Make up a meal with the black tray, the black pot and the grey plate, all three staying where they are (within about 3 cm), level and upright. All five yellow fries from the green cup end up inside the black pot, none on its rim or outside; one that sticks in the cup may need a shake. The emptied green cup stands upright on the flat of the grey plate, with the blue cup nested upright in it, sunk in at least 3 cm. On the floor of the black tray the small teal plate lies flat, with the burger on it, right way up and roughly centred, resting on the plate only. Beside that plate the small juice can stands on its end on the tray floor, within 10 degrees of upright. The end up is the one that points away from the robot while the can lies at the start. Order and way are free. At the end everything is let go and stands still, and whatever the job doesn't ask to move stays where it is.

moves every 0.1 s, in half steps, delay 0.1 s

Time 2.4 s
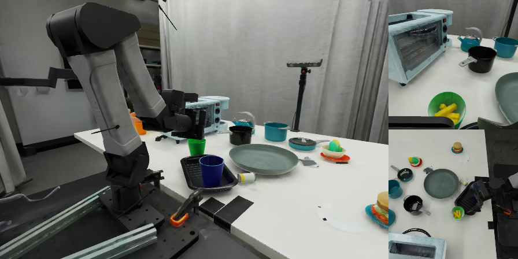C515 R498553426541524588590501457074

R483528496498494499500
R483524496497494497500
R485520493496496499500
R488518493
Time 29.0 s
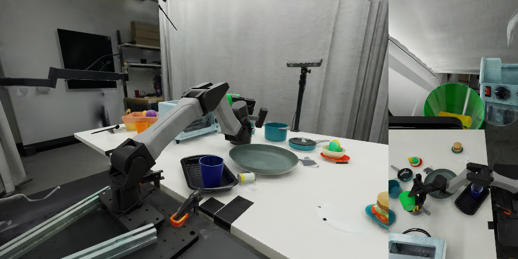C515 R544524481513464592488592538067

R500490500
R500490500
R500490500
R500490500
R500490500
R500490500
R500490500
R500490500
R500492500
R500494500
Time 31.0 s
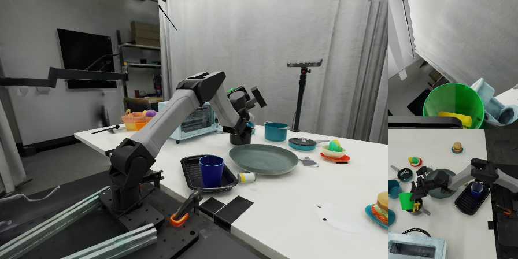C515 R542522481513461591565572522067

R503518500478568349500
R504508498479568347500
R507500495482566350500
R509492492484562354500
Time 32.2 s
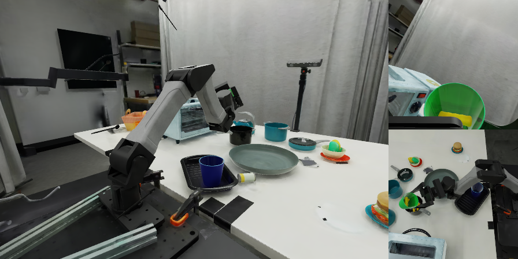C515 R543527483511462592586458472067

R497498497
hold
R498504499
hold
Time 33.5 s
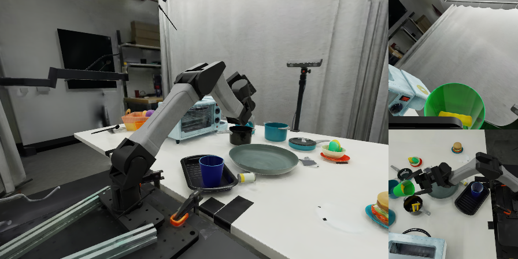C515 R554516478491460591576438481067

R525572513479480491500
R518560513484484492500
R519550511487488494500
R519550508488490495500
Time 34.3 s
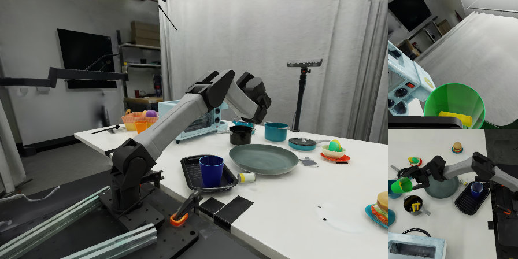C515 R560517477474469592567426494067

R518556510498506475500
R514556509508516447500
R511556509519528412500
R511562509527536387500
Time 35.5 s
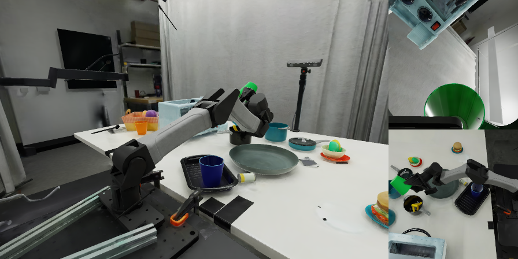C515 R566516476471473592433437461067

R505554512499508486500
R507556514496504499500
R510556513495502503500
R510556513495502506500
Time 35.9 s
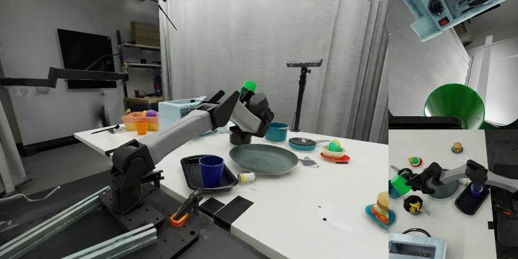C515 R566515476471473592423449461067

R508552512494502508500
R505536509494500508500
R502512507
R497498503
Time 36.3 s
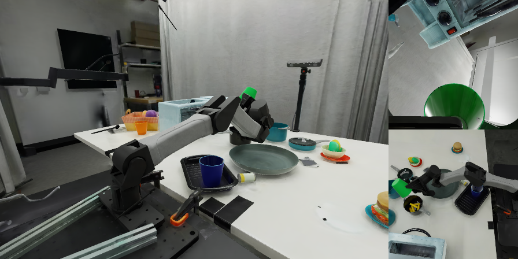C515 R567522477472475593424446463067

R499494502
R500494500
R501494498
R501494498
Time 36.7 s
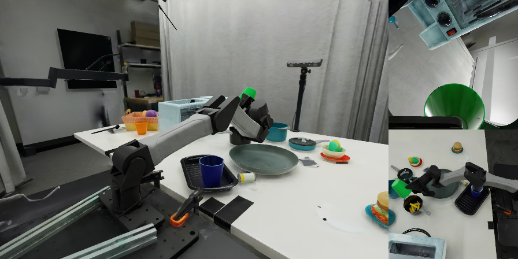C515 R566522478472476593425446463067

R501494498
R501494498
R501496498
R501496498
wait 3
R501498498493492528500
R500498500485484555500
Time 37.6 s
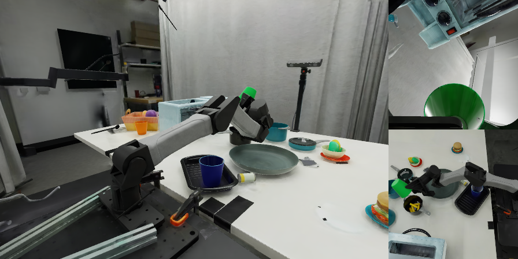C515 R567522478472475593425445463067

R498498499473474595500
R495482496467466621500
R491452495467460634500
R488428495471458637500
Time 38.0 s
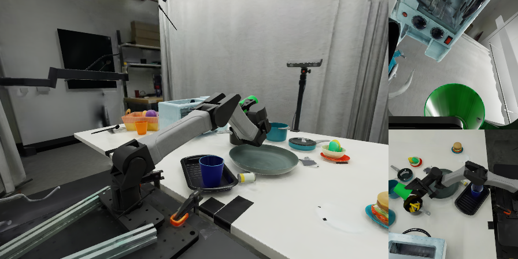C515 R568532478474478594464412470067

R488430495469458643500
R488452493464456650500
R491472492460454654500
R491482495456452659500
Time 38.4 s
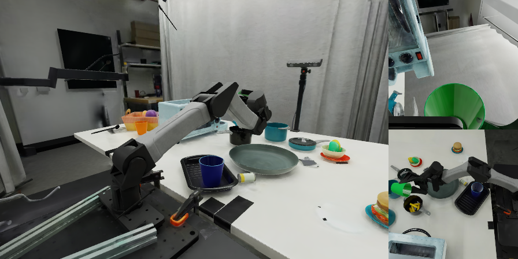C515 R565526479473473593534407483067

R495480493457456649500
R496492489457458639500
R498532465461480606500
R501566443464502577500
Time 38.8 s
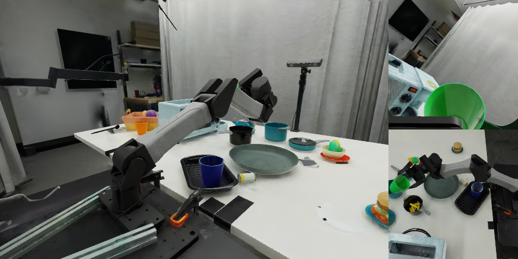C515 R563517478473469591580440503067

R500580422464518556500
R502534410473526532500
R507478420485526511500
R509458421489528501500
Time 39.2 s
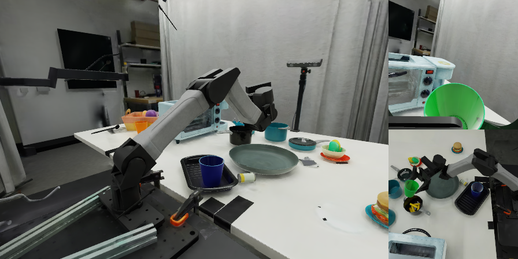C515 R561536467489483598598481508067

R508470418486530501500
R503496424485528506500
R503518422481528510500
R503530419478528513500
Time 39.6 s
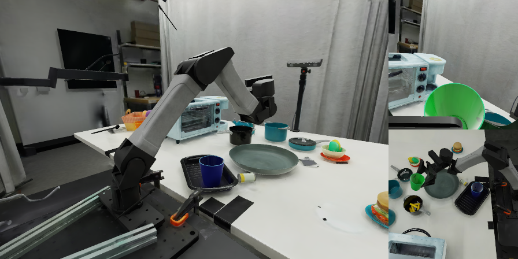C515 R562533456503489599599484496067

R499530421478526513500
R501528418480528512500
R500528416481528510500
R497528422482526509500
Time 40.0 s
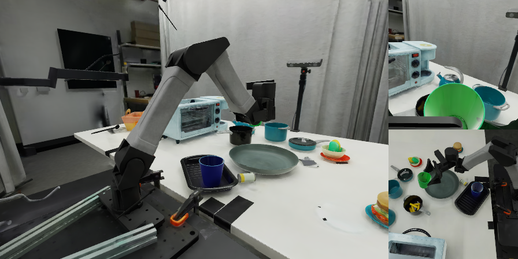C515 R562540445517501599598492483067

R496536424482524509500
R496542424482524509500
R494538432485520506500
R494542430484520507500
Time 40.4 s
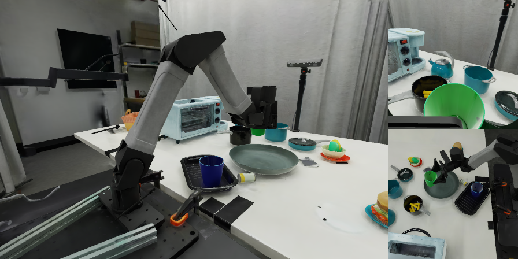C515 R562546435528510596596496473067

R494542430485520506500
R491534435486518504500
R492536444489514504500
R493532455490512502500
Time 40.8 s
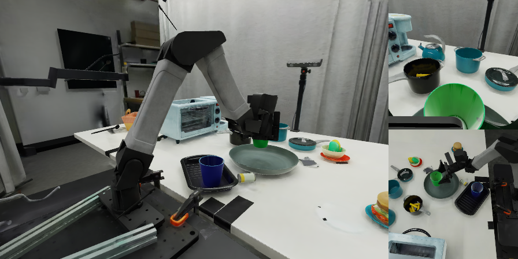C515 R562556425538520590592499462067

R493524465493508499500
R491526474496504499500
R493526481
R494528485
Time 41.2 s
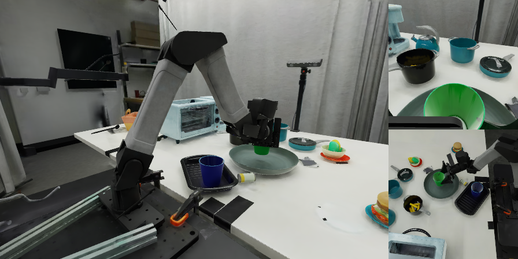C515 R562561421542524588590500457067

R495526488
R492528488
R491526489
R491524489498500499500
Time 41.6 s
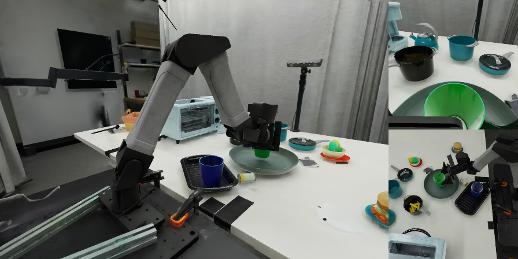C515 R562563420542524588590500457067

R489528488
R489528488
R491526489
R489520491
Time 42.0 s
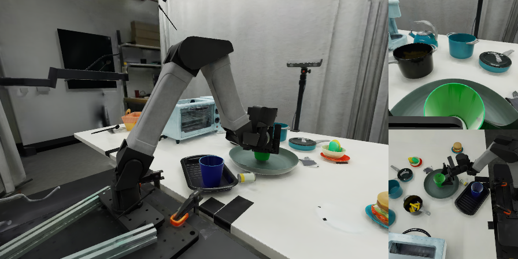C515 R562566420542524587590500457067

R489514491
R489508491498498499514
R491508492498498499508
R489510491498498499506
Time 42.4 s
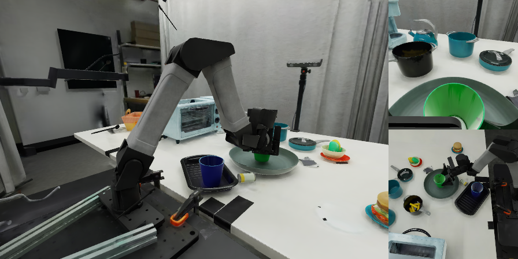C515 R562567420542524587590499456071

R491508492
R494506495
hold
hold
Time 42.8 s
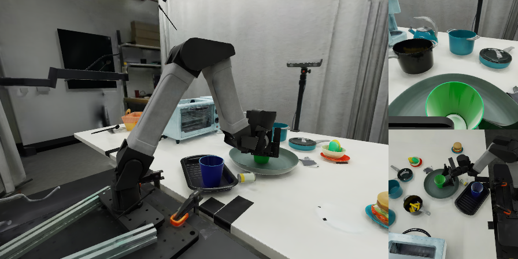C515 R561569419543525587590499456074

hold
hold
hold
hold
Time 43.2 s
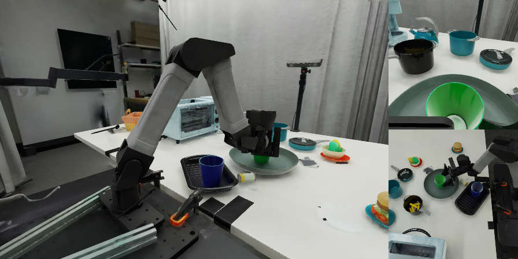C515 R561568419542524587590498457074

hold
R489496488
R478492476
R469476453499508502500
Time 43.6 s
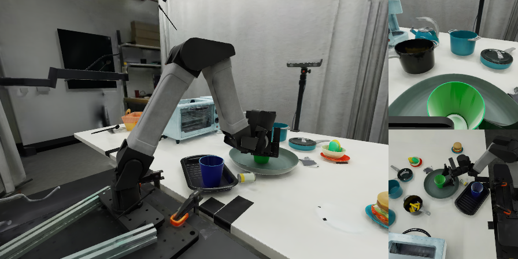C515 R561569419542524588590499457074

R471448442500514497500
R488432459501512490500
R480430468501524493500
R462446471498538499500
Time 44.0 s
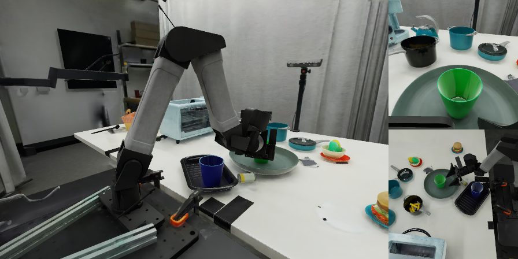C515 R554567411544527586589501454074

R459468474498536506500
R457462480499540504500
R461454475500548503500
R466464475502542504500
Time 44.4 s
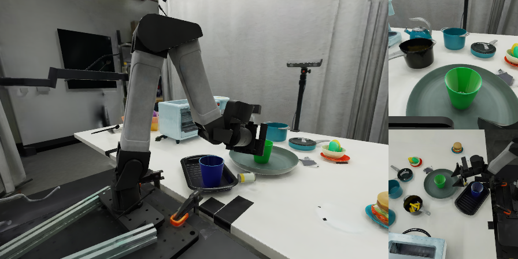C515 R546562407557528577581499441074

R461464472501546506500
R459470465499554510500
R460482467498546512500
R454480464498550512500
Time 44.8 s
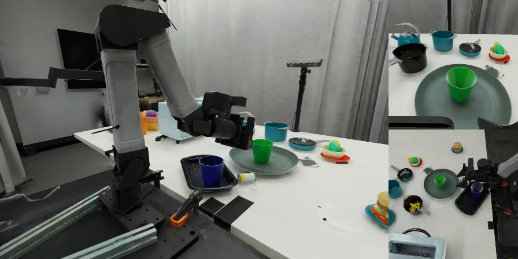C515 R537555405570528566569499428074

R452486455497556513500
R456496456497548513500
R448494454497550513500
R444500445494558516500
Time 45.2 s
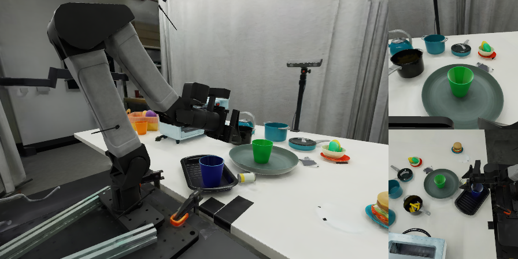C515 R529549404579528554556501417074

R428502440493566518500
R419500438493568515500
R425510424491574514500
R432506420491578511500
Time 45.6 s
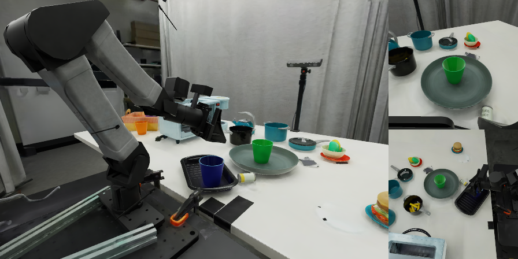C515 R519548402586533539540503408074

R436508421494574508500
R446510424496568505500
R455516426496558502500
R469512435496546499500
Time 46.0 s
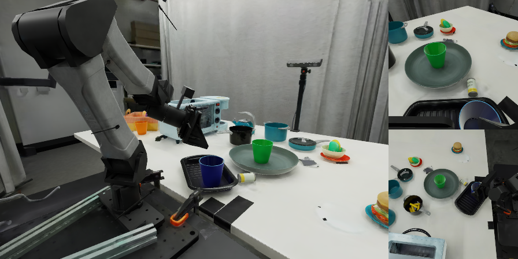C515 R506552397590543510510501401074

R474502450498536496500
R479492466502530494500
R480488481504524493500
R483486486505520494500
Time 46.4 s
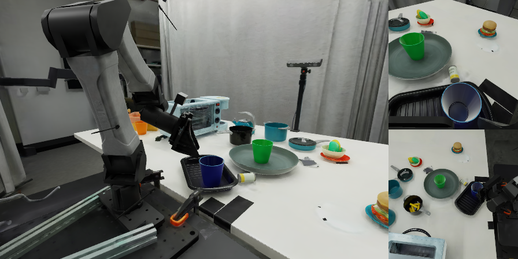C515 R501556391589545493494496400074

R486486488505516494500
R488484493505514494500
R487486497505512494500
R487488500505512494500
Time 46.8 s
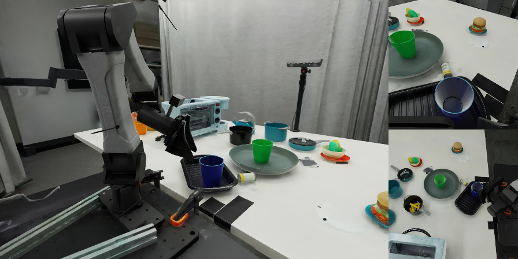C515 R498557389588545485486495401074

R492486501507510495500
R496484502507506495500
R499482504508504496500
R498484509507502498500
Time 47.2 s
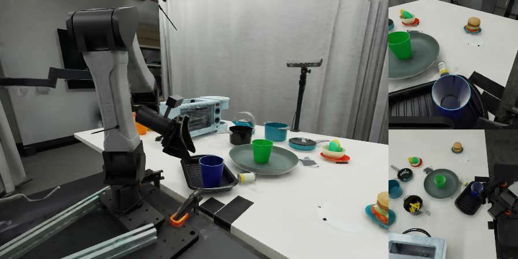C515 R497557388588544482482496402074

R498484512507500498500
R498484512505500497500
R499488510505500497500
R501492506
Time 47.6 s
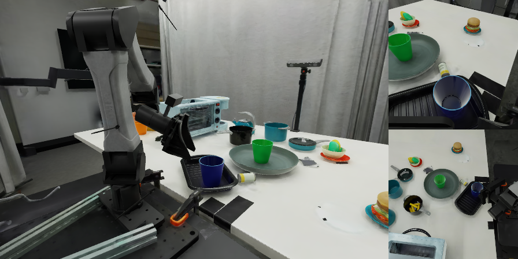C515 R497556389588544482481498402074

R502496501
R502496501
R502496501
hold
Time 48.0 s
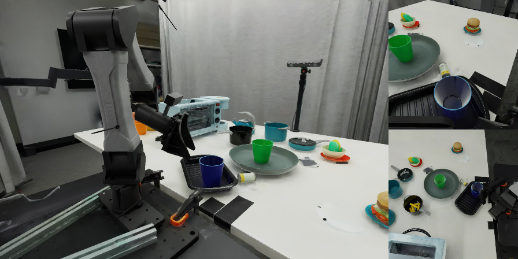C515 R497556389588544482481499402074

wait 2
R512512505502498494500
R522524511505496488500
R536548504503496484500
R540562492496498483500
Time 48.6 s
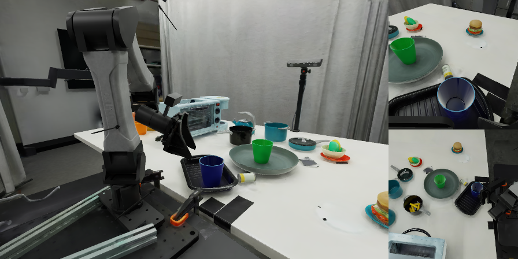C515 R498557390590541484482502402074

R537558490494500485500
R537544497497498487500
R536530501501498490500
R534526497499498492500
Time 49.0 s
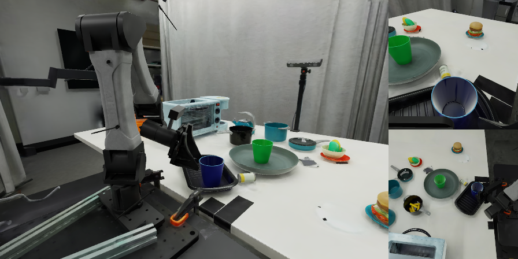C515 R503565388592535483482500402074

R528520497498498493500
R524518496497498495500
R522516492
R519518487494500498500
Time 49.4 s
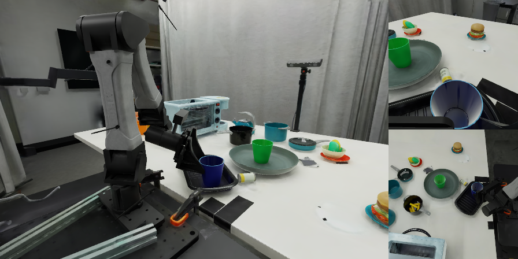C515 R507567388593532484483501402074

R517518486493500499500
R516518484491500498500
R513516485493502499500
R509514486493500499500
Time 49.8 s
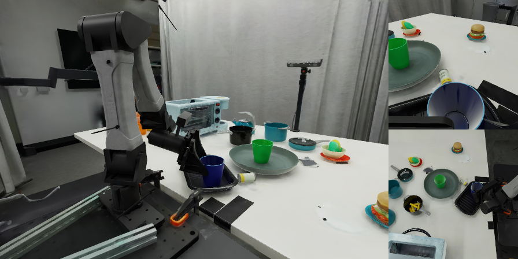C515 R510569388594531483482501402074

R505510488
R503510487
R503508484
R501510483494502501500
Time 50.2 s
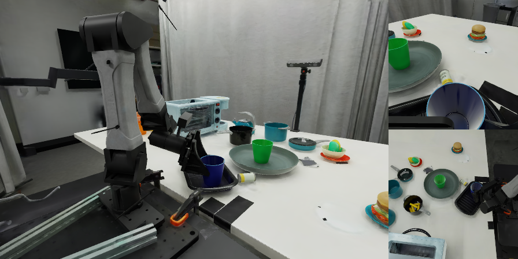C515 R511569388594530484483501402074

R500508484
R499506492
R501502496
hold
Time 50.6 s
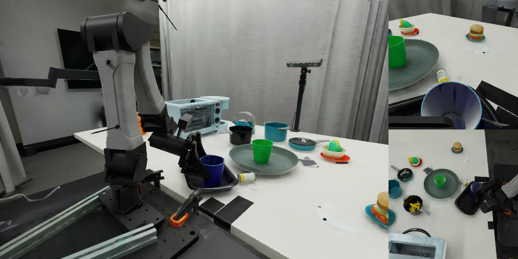C515 R511570386594530482482498402074

hold
hold
hold
R500500500500500500495
R500500500500500500495
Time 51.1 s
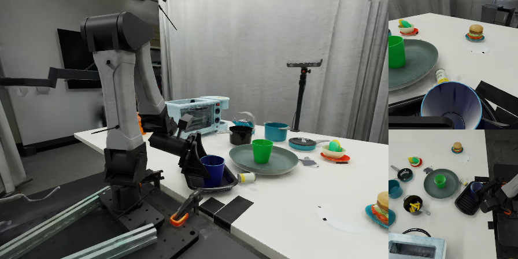C515 R511570386594530482482498402073

R499500502500500500492
R500500500500500500492
R500500500500500500495
R499500502500500500492
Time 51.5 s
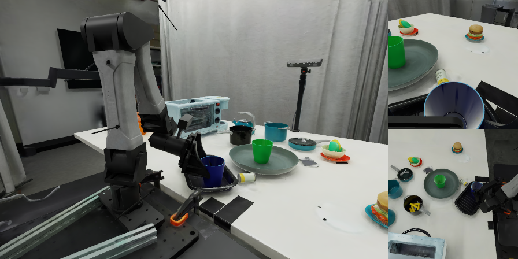C515 R511570386594530482482498402066

R499500502500500500495
R499500502500500500495
R497484495496500502506
R496470489493500502500
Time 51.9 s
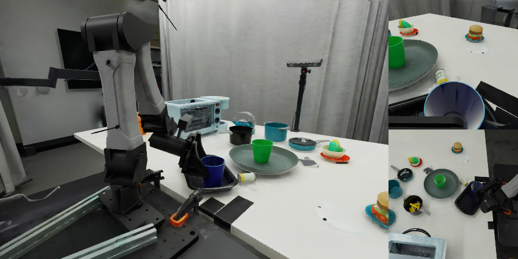C515 R511570386594530482482498402065

R501440498492498504500
R508414515496494505500
R538398542500490503500
R562396557500488503500
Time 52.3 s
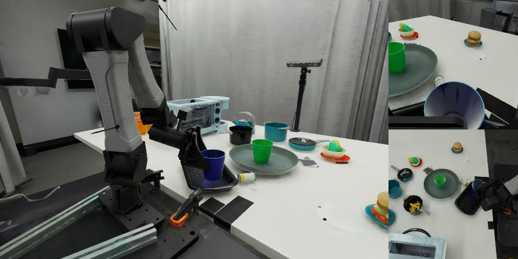C515 R511564385594529481482495402065

R572420563497486503500
R571438575499482504500
R567448579503480503500
R550462568503482503500
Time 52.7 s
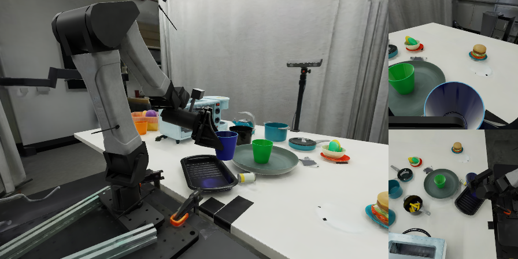C515 R522550392594529482483495402065

R554468569506482499500
R560470571508482499500
R574470577511484499500
R560470568511484499500
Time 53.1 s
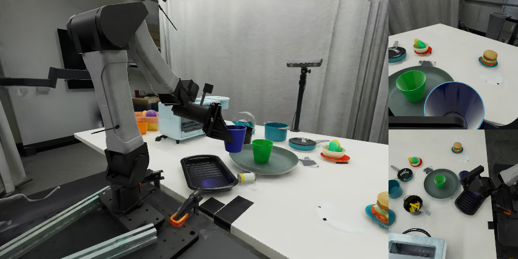C515 R531547398594530486487494401065

R560470571510484498500
R564476569507484498500
R575482573506484499500
R580480572507484498500
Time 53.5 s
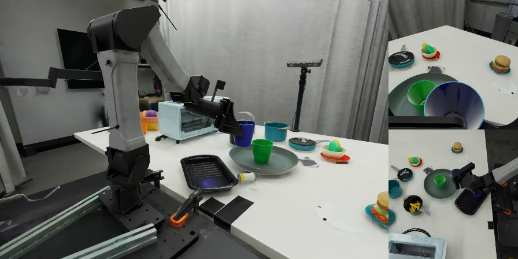C515 R540545406595530490491495401065

R581476575508484496500
R580474579508484496500
R557476563508486496500
R555484559508488496500
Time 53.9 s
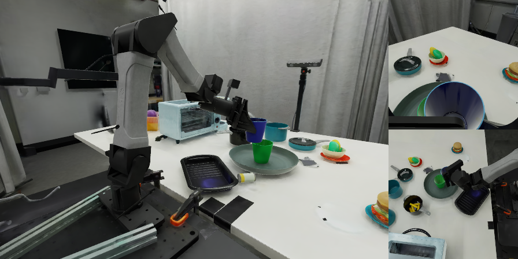C515 R553545414595530493494496400065

R559494557508488496500
R554498551508490496500
R536516538508492496500
R518524525507492495500
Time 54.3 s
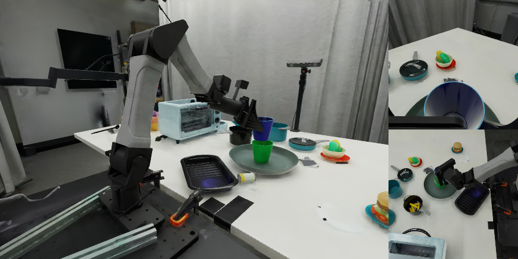C515 R560546420595530495496497400065

R511520525507492495500
R507528519505492497500
R501530514504492498500
R500532513503494500500
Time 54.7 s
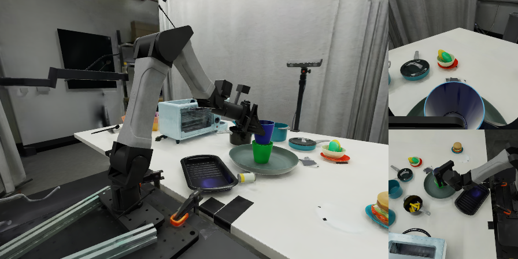C515 R562549421596529496496498400065

R499530510502494501500
R501524511503494500500
R499520510503494500500
R499520510503494500500
